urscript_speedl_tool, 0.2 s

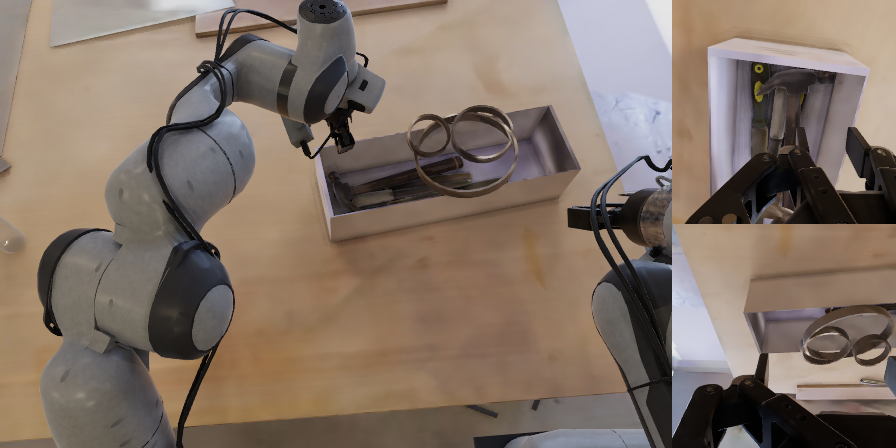R 392 727 366, -2 86 51, -100 2 -7, 88. L -1 909 617, 6 100 2, -32 0 95, 35. Camera 1132, -1 90 43, 100 1 0

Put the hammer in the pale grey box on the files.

speedl(in_tool([0.000, 0.000, 0.000, 0.00, 0.00, 0.00]), a=5) # right
rq_move(0) # right
speedl(in_tool([0.039, 0.020, -0.041, 0.00, 0.00, 0.00]), a=5) # left
rq_move(151) # left
